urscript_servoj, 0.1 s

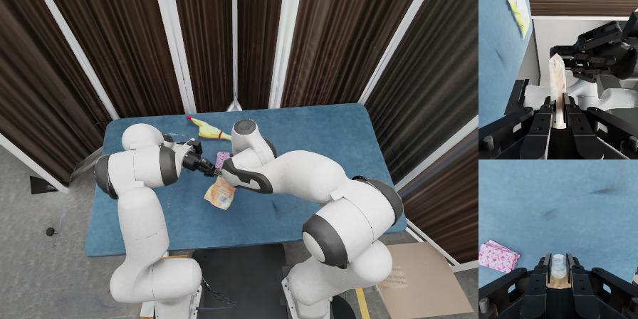R joints 29 -4 -1 -142 -1 138 62, 409 -31 186, 0 -1 -100, -98 -21 0, 18. L joints 3 37 4 -115 -58 71 22, 410 69 182, -50 -86 1, 1 1 100, 8. Camera -112 22 1262, 48 -3 -88, -6 -100 0
servoj([0.5027, -0.0698, -0.0104, -2.4842, -0.0166, 2.4090, 1.0777]) # right
rq_move(200) # right
servoj([0.0476, 0.6394, 0.0665, -1.9990, -1.0200, 1.2408, 0.3755]) # left
rq_move(231) # left

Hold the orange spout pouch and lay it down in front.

servoj([0.5043, -0.0677, -0.0081, -2.4823, -0.0167, 2.4089, 1.0831]) # right
rq_move(255) # right
servoj([0.0419, 0.6146, 0.0659, -2.0317, -1.0257, 1.2668, 0.3864]) # left
rq_move(255) # left
